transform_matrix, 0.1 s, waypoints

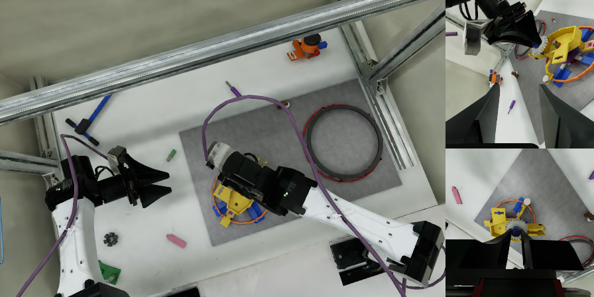R 288 5 151, 34 34 -88, 69 -72 -1, 22. L 331 191 210, 11 -94 -32, -57 21 -80, 50. Camera 233 70 956, 18 -5 -98, -28 -96 0
right matrix: 0.639 0.690 0.340 0.288 0.602 -0.724 0.338 0.005 0.479 -0.011 -0.878 0.151; gripper: 0.022
left matrix: -0.814 -0.570 0.109 0.331 -0.271 0.207 -0.940 0.191 0.513 -0.795 -0.323 0.210; gripper: 0.050

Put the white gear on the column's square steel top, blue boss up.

right matrix: 0.637 0.671 0.378 0.273 0.576 -0.741 0.345 0.006 0.512 -0.002 -0.859 0.150; gripper: 0.001
left matrix: -0.817 -0.566 0.108 0.330 -0.274 0.217 -0.937 0.191 0.507 -0.795 -0.332 0.210
